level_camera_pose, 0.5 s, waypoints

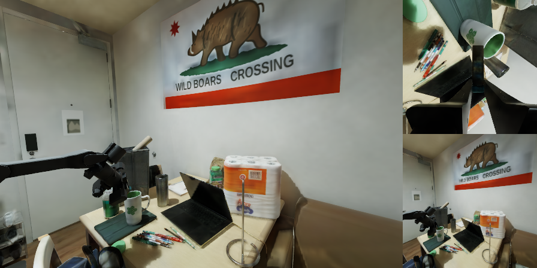R -333 310 687, 22 73 64, -39 -54 75, 14. Camera 558, 0 10 100, 100 1 0
R417578422522573564461446575014

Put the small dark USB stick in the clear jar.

R398578448524565572422469554000
